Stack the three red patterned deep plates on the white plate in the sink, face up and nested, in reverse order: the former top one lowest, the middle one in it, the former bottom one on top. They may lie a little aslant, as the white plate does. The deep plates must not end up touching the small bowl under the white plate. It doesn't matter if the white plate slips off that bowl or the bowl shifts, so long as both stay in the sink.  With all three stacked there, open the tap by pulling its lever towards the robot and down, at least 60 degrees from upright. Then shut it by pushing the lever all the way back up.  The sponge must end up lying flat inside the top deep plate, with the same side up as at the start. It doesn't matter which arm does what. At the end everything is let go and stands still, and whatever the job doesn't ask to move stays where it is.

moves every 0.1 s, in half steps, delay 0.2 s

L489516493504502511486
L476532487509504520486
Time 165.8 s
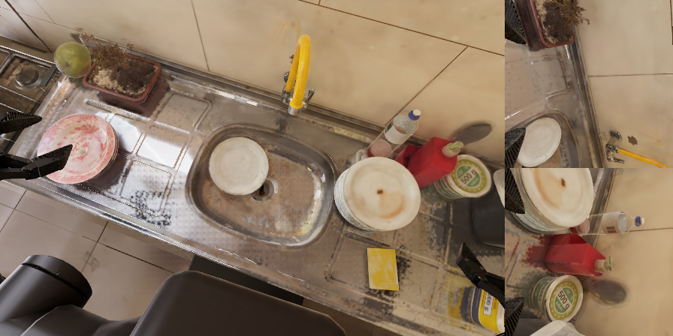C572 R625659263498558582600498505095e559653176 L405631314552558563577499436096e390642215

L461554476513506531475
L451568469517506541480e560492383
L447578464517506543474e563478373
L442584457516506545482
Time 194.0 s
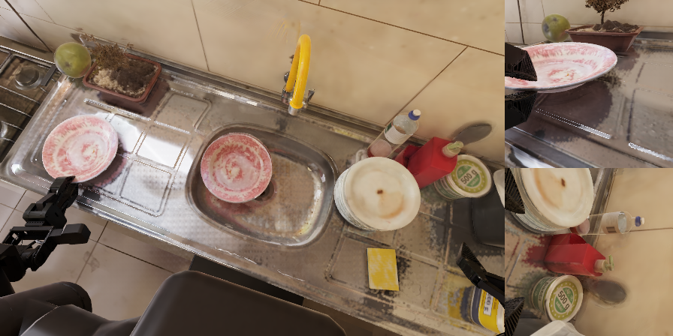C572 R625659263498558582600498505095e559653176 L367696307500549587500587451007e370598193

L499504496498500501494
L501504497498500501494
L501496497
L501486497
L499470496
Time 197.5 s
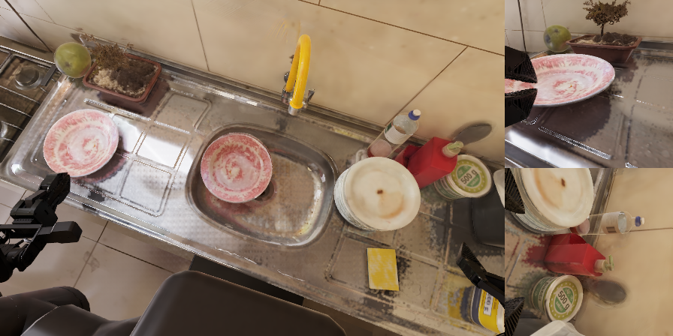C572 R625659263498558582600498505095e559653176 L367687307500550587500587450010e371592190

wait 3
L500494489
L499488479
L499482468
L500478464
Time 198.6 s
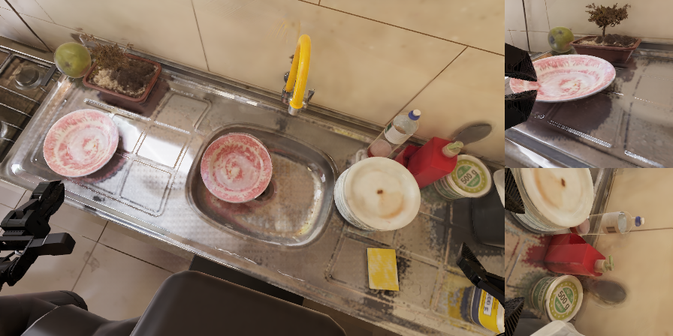C572 R625659263498558582600498505095e559653176 L366684300500550586500586450013e373588186

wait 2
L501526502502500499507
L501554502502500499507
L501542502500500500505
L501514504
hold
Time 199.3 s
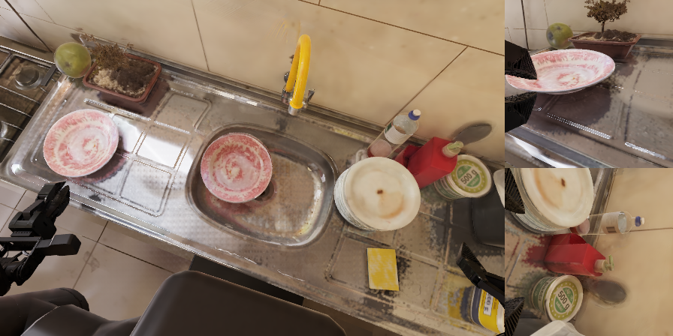C572 R625659263498558582600498505095e559653176 L367690300500550587500587450018e372591187

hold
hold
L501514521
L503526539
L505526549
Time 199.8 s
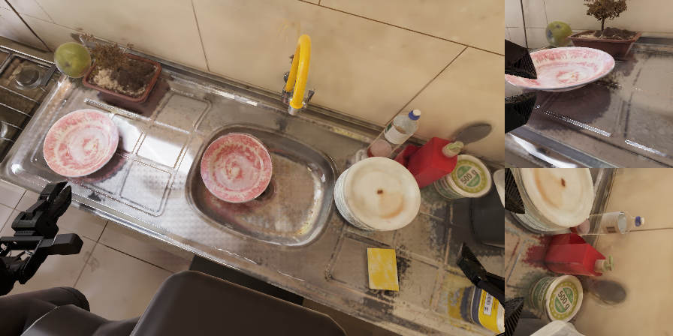C572 R625659263498558582600498505095e559653176 L366691301500549587499587451019e372594189

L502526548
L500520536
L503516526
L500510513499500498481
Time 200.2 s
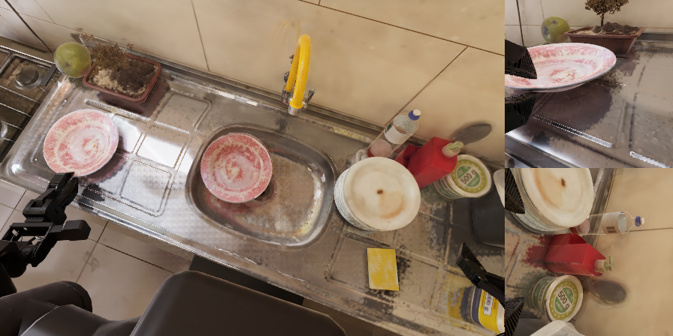C572 R625659263498558582600498505095e559653176 L367696310500549587499587451019e370600194

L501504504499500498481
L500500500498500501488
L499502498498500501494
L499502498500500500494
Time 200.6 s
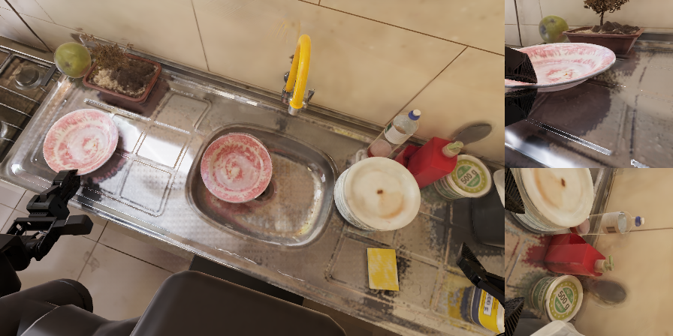C572 R625659263498558582600498505095e559653176 L367697312500549587500587451007e369602196

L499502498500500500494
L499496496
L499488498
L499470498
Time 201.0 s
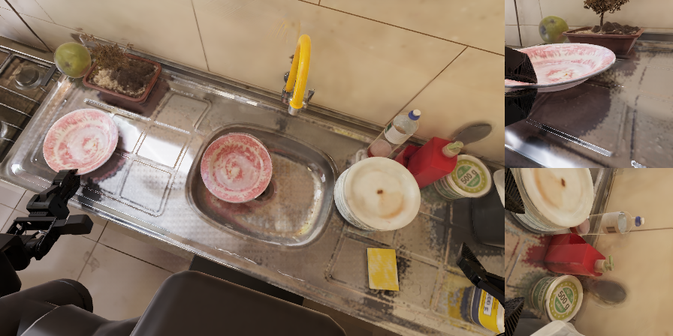C572 R625659263498558582600498505095e559653176 L367697312500549587499587451007e369601196

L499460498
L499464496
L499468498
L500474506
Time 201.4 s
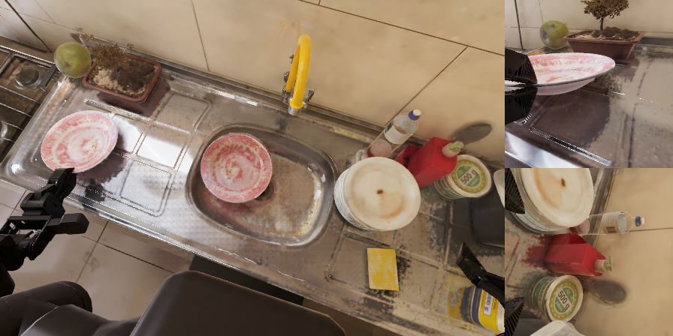C572 R625659263498558582600498505095e559653176 L367692312500550587500587450004e369598194

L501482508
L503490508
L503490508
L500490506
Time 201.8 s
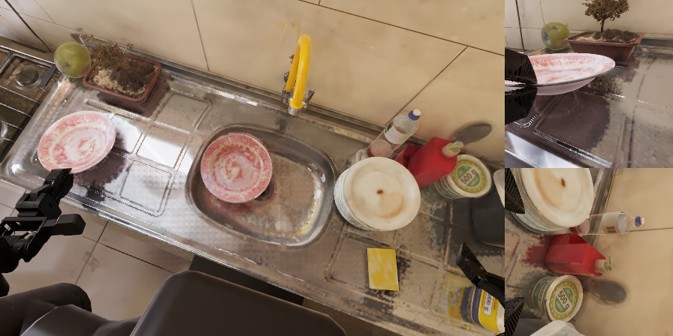C572 R625659263498558582600498505095e559653176 L367690311500551586500586449005e370596193

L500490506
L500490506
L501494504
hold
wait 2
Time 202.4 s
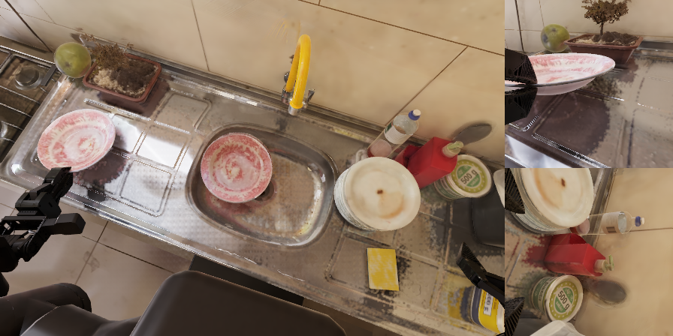C572 R625659263498558582600498505095e559653176 L367689312500550587500587450005e370596192

L518496498
L536494493
L565496487498502501496
L581494484497504503496
L608492480498508501496
L622490478498510501496
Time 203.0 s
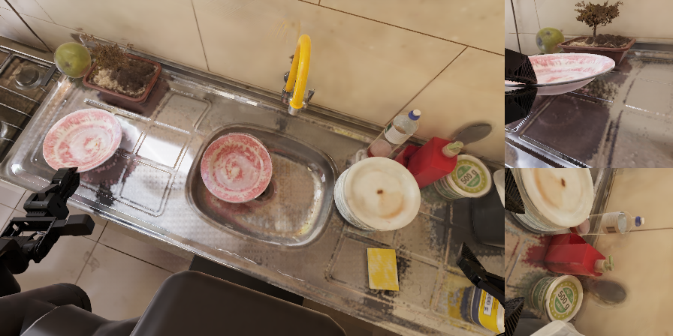C572 R625659263498558582600498505095e559653176 L377687310500550587497587451005e372597190

L627492475498512501496
L630492477500516500496
L630494479498520501496
L633494480497522499496
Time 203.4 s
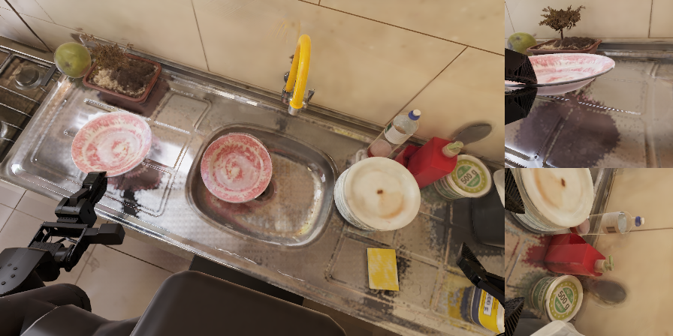C572 R625659263498558582600498505095e559653176 L401685306506550587490587451005e373598188

L632496482499526498496
L632500484500530500496
L631506487500534500496
L632508489501536497496
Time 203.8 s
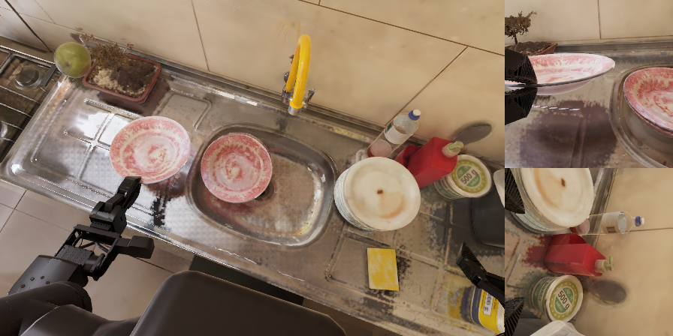C572 R625659263498558582600498505095e559653176 L427684302521551584480586453005e372602192

L628518494502538499496
L625528498503538501496
L617540505505536502496
L609552508507534502496
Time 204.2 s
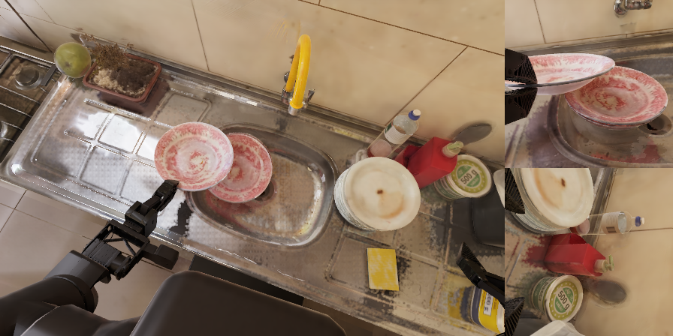C572 R625659263498558582600498505095e559653176 L453688300542550575468586460005e371612201

L580558510507526502496
L558556509507518502496
L535544509507508502496
L525534504506502500496
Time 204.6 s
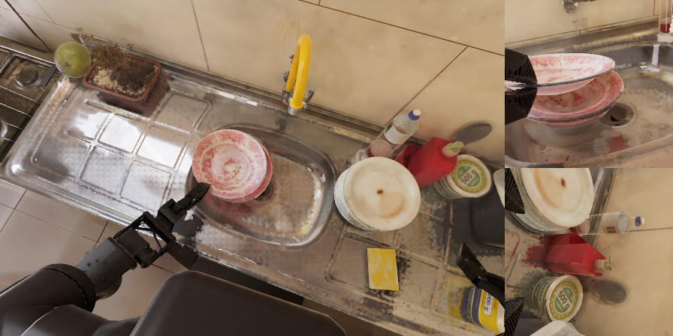C572 R625659263498558582600498505095e559653176 L469699301555548568460587471005e375624209

L513516502504500501514
L508502499500502500509
L504502501494500506508
L502508499488498513500
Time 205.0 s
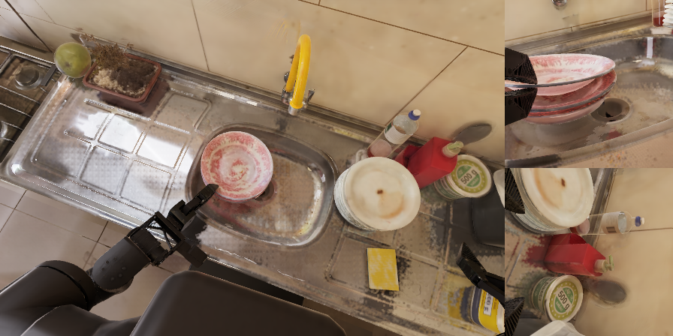C572 R625659263498558582600498505095e559653176 L473703301556546569460588474012e378630210

L501510497485498512500
L502512495485498512500
L496508489492500507500
L489502483
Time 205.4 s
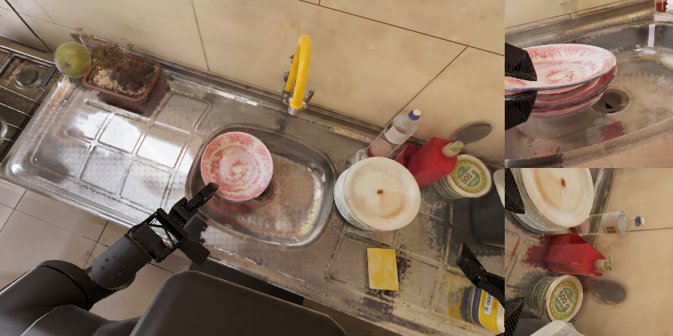C572 R625659263498558582600498505095e559653176 L472705301550557565453581465014e378629211

L482506474
L479506471
L477504470
L476504468
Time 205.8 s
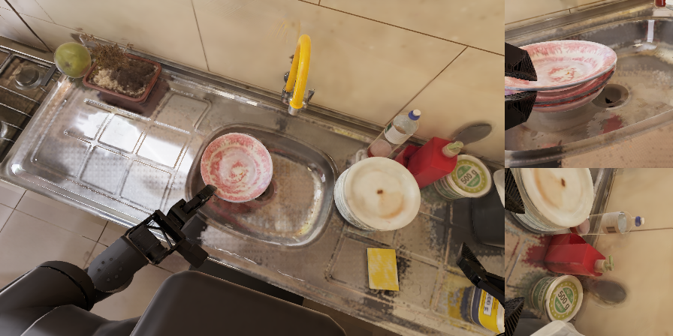C572 R625659263498558582600498505095e559653176 L470705298550557565453581465014e376627210

L476490468
L475480466
L450462456
L425448444
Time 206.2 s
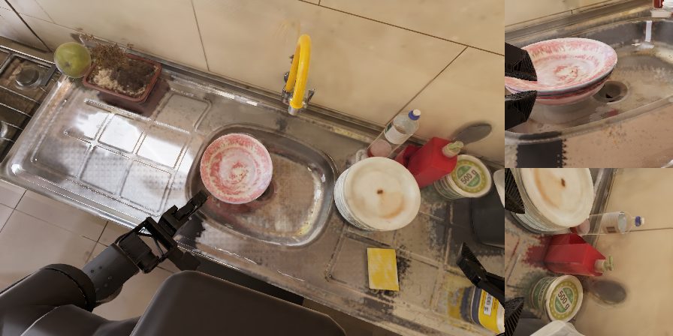C572 R625659263498558582600498505095e559653176 L465701294550557565453581466014e371618208

L421452439495500504500
L426460442495500504500
L456482461495500504500
L481504477493502505500
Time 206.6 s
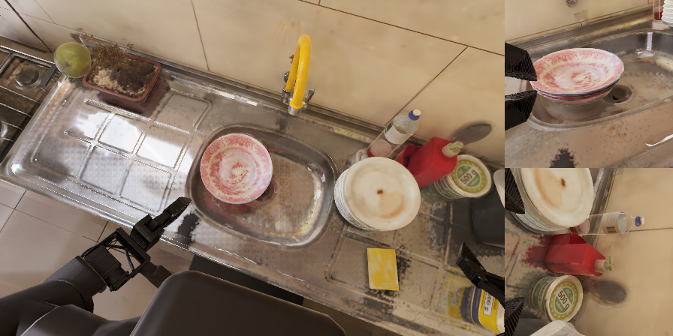C572 R625659263498558582600498505095e559653176 L451688285551556566454582466014e364600207

L497508491e497494510
L497508492
L497508492
L497508492
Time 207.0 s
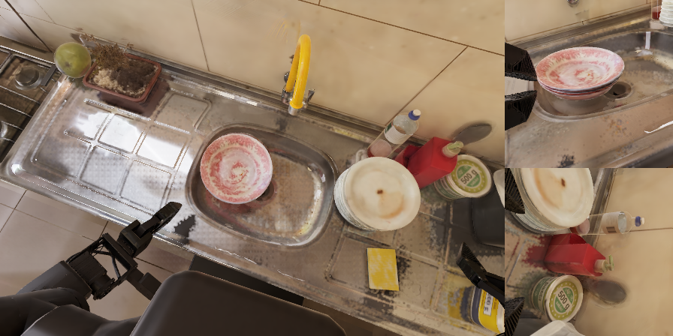C572 R625659263498558582600498505095e559653176 L449688284550557565452581465014e363593208

L498506494
L499504496
L499504498
hold
hold
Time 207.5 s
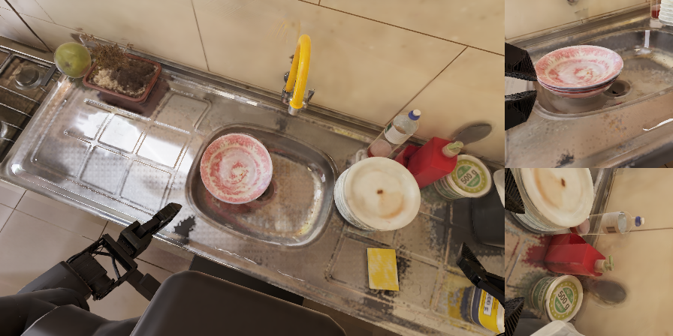C572 R625659263498558582600498505095e559653176 L449688283550558564452580465014e363593208

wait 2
R497498510502498499500e503500503
R484492540504492501500e509500512
R467486580511484500500e520500525
R450474614515478501500e527498539
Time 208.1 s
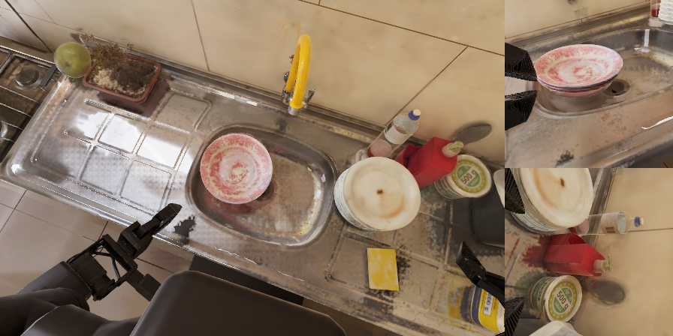C572 R624659266496557582600498507095e560653178 L449689283550558564452580464014e363593208

R429468638518472502500e535496549
R409458654520466501500e542492557
R389454659518464502500e546486562
R373452656518462502500e548482568
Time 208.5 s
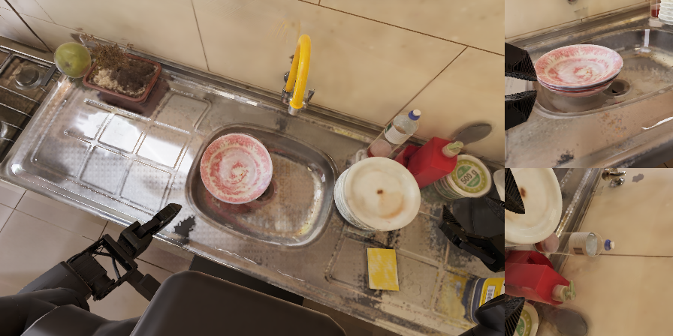C572 R610653293479546587597497525095e566652186 L449689283550558564452580464014e363593208

R359456644515462501500e546476569
R356464626510466503500e545472567
R356474607505468502500e546468564
R365488587502472499500e544464558
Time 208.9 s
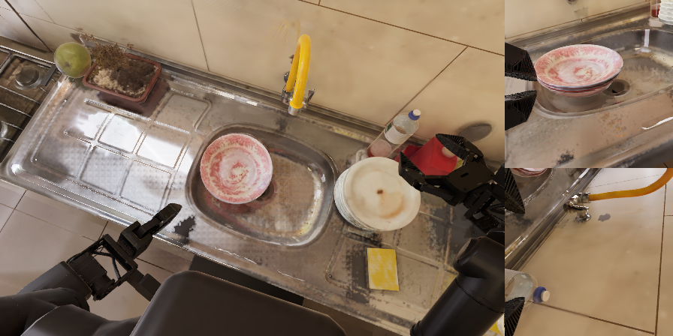C572 R582644323456535583588496548095e575648198 L449689283550558564452580464014e363593208

R378504569499476498500e540464552
R397516552495480498500e536462547
R418526538490486497500e531464540
R437528527492490496500e527468533
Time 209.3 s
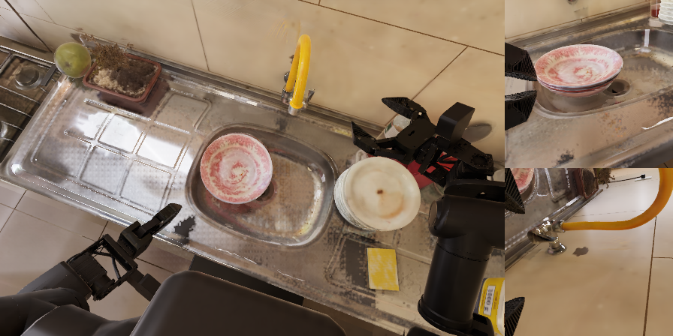C572 R556645338442535574578498563095e582641208 L449689283550558564452580464014e363593208

R456528518492492496500e521472524
R474526511492496496500e517478517
R488514509e510486509
R497504503e505494502
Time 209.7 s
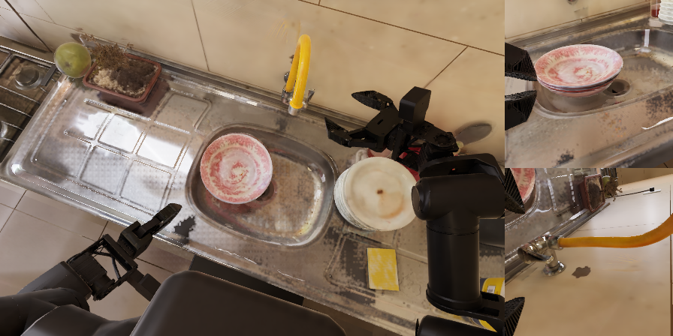C572 R546650342439540568575500567095e587636214 L449689283550558564452580464014e363593208

hold
hold
hold
hold
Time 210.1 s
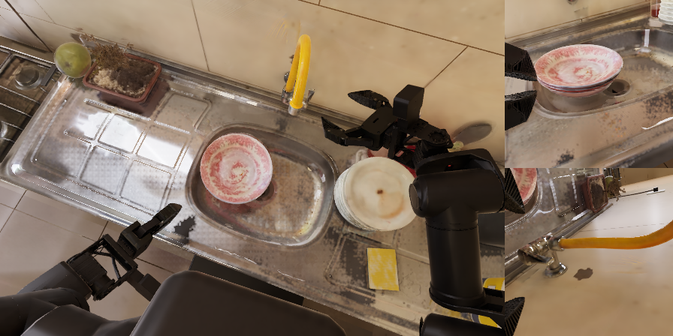C572 R545651342439541568574500567095e587635215 L449689283550558564452580464014e363593208

R497506510500500500460
R492510518500500500460
R487512524500500500460
R485510524500500500460
R486512526500500500472
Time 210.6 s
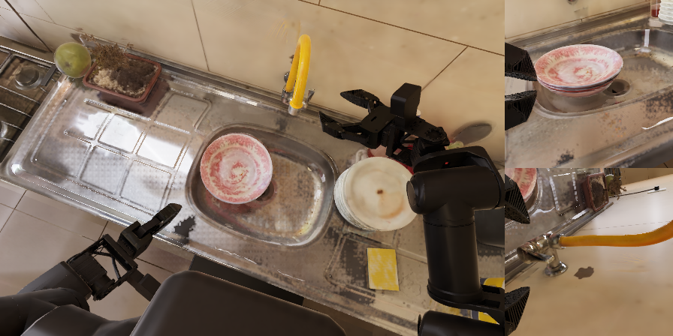C572 R544653345439541568574500567060e586635217 L449689283550558564452580464014e363593208

R486512526500500500483
R475516532500500500492
R466520540
R467518531
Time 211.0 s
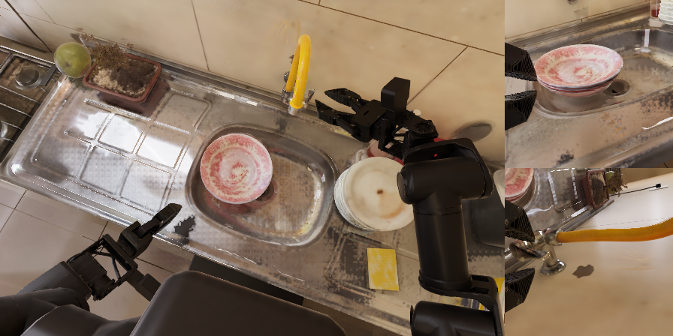C572 R542656350440541568575500566033e583635222 L449689283550558564452580464014e363593208

R476512521
R487502500507496495490
R489498483511492490490
R492508465526480467492
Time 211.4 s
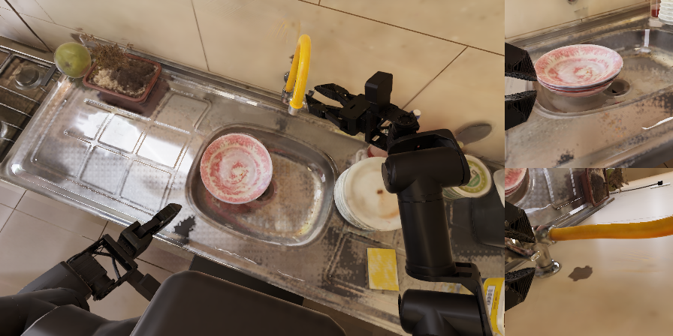C572 R536658355439540568574498567031e581635224 L449689283550558564452580464014e363593208

R487516458543470448500
R483530453552462439500
R483540453555460434500
R488550460555460434500
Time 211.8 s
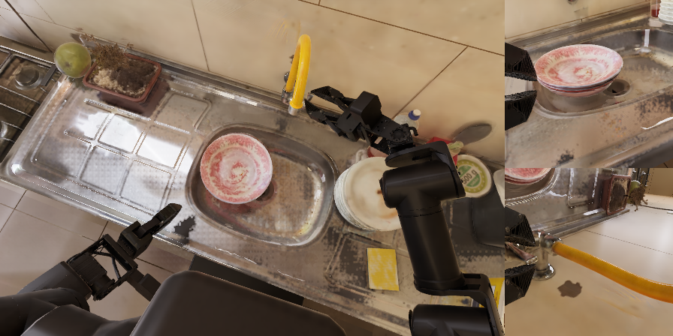C572 R535658349440539569552453572023e586635219 L449689283550558564452580464014e363593208

R492554467554460432500
R499542479534472454500
R502526489516486475500
R506512498509496488500
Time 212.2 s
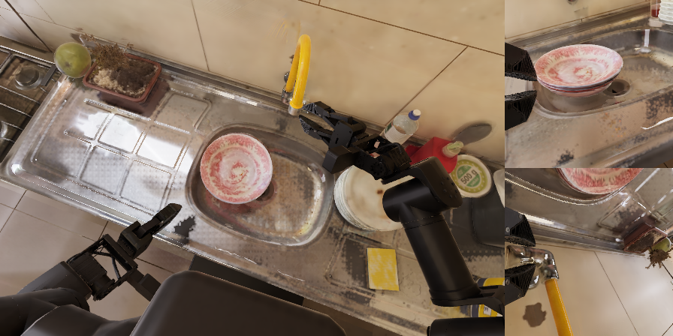C572 R531665342438540568505416554023e591632215 L449689283550558564452580464014e363593208

R504508499
R504508499
R504508499
R504506499
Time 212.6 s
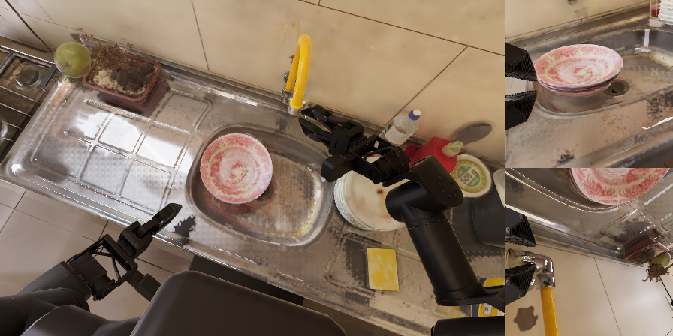C572 R532666342439540568501414550023e591631216 L449689283550558564452580464014e363593208

R504506499
R504506499
R502504499
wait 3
R504490505480512522500
R506478511461526544500
R502466518454532555500
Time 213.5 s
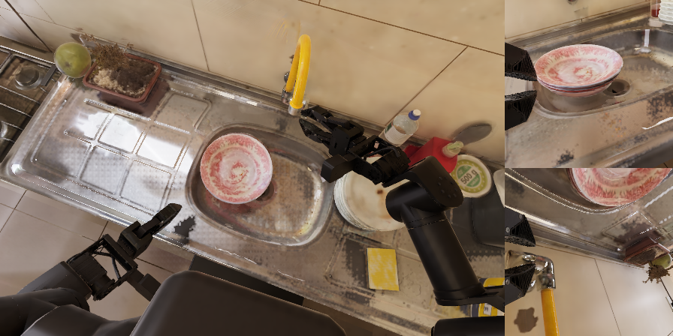C572 R532666342439541568504416554023e591632216 L449689283550558564452580464014e363593208

R493460522453532559500
R495456534452534562500
R495454540451536564500
R497456546455534559500
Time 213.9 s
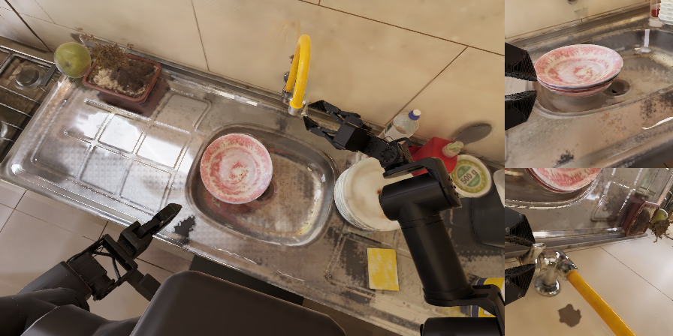C572 R536664346440544567552458574023e587635217 L449689283550558564452580464014e363593208

R501460549461532552500
R501468544483518530500
R503474539502504510500
R505484530
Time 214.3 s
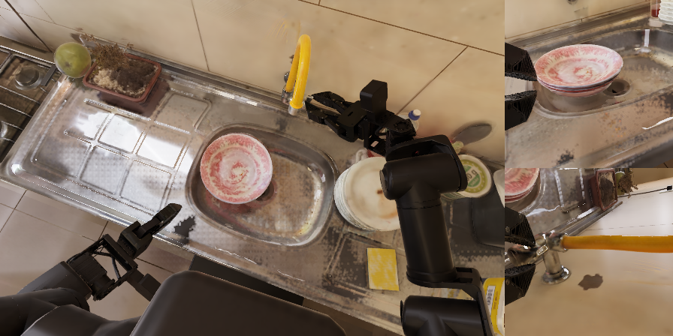C572 R537661353439543567574501567023e580636224 L449689283550558564452580464014e363593208

R505488526
R505488519
R507488514
R506486504504504499508
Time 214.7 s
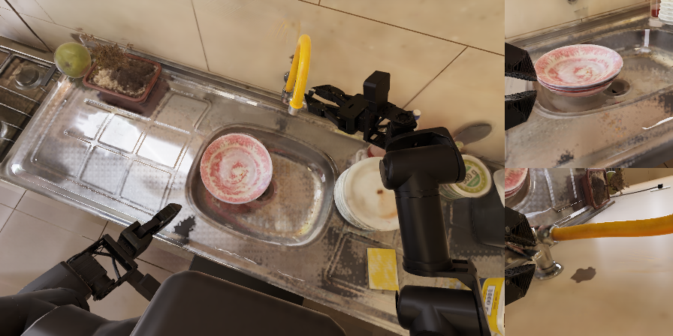C572 R536661356437541566573502568024e579635227 L449689283550558564452580464014e363593208

R501484497504504499508
R516474479504502499506
R528468466
R543460455503500501540
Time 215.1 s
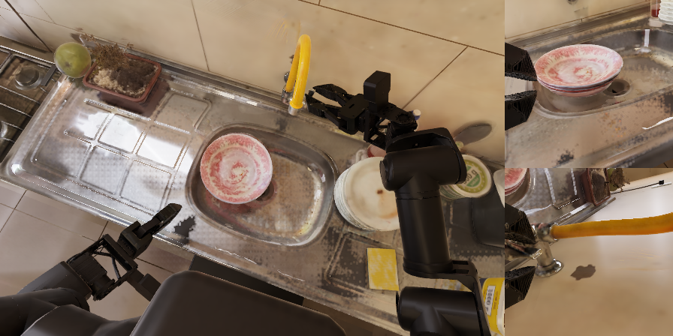C572 R538660354439542567574501567031e581635225 L449689283550558564452580464014e363593208

R547456447503500501540
R529470468504500499540
R508486493504500499537
R494490500503500501525
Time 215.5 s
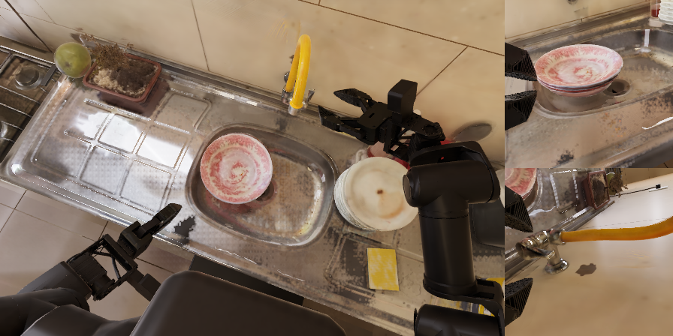C572 R547654345440542568575500566069e586635218 L449689283550558564452580464014e363593208

R492488503503500501515
R492488503503498501506
R495488504
R497490503
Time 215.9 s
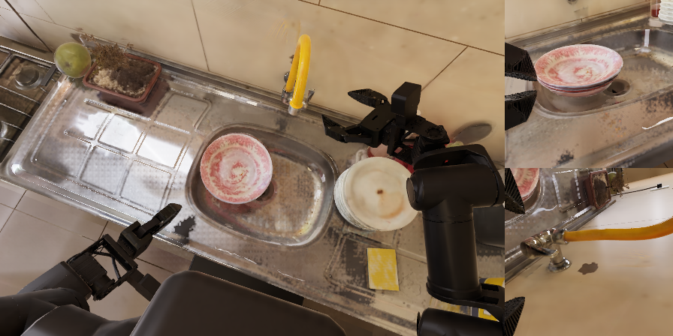C572 R546654345439542568575500567095e587635217 L449689283550558564452580464014e363593208

R496496501
R498496501
hold
hold
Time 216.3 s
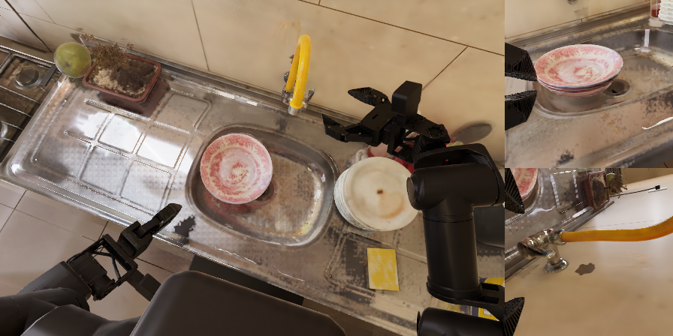C572 R546653345439541568574500567095e587635217 L449689283550558564452580464014e363593208

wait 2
R516490479498502501500
R530480459496502499500
R552480426477502495500
R560482402461500493500
R572474393453500487500
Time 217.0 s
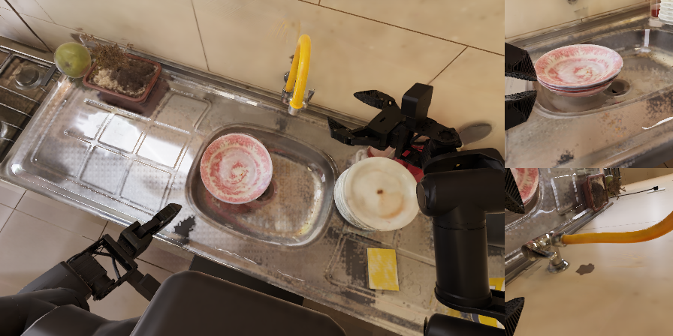C572 R550651336439547564574506566095e592631214 L449689283550558564452580464014e363593208

R576478387447502483500
R576484387448504480500
R575490388451506477500
R574500386459510474500
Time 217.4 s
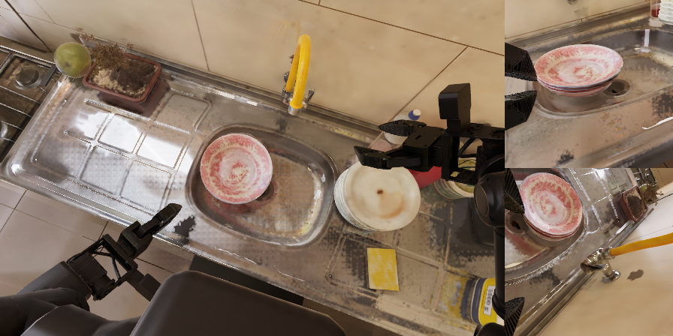C572 R564649312445573541576525560095e603616212 L449689283550558564452580464014e363593208

R572508387465512474500
R579520382476520475500
R579526382486526473500
R567544378495530474500
